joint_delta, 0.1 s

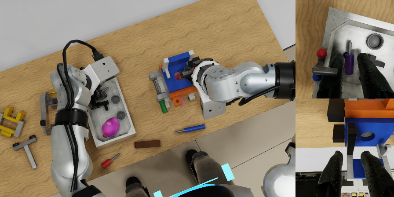R joints -90 -72 77 -27 -22 -14 73, 300 -124 181, 51 -4 -86, 8 100 0, 24. L joints -85 31 -83 54 -23 28 -72, 370 92 58, 4 -26 -96, -99 -16 0, 17. Camera 85 78 951, 24 -10 -97, -38 -92 0

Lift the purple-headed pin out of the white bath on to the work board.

R500500500500500500500501 L507485498525504490506501
